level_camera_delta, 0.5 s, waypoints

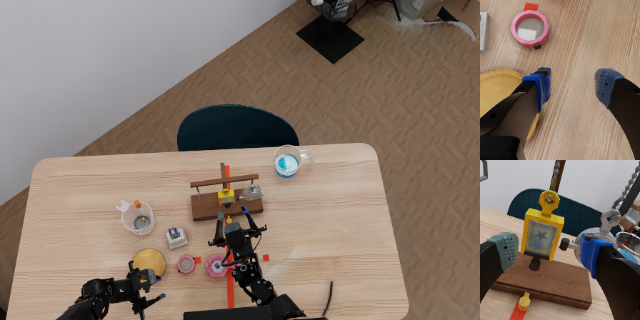R -34 1146 395, -20 5 98, 95 -25 21, 58. L -240 1229 204, 70 68 23, 32 -1 -95, 41. Camera 1299, -1 90 44, 100 1 0

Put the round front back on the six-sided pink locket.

R500496498500499499500 L537504540491454514516
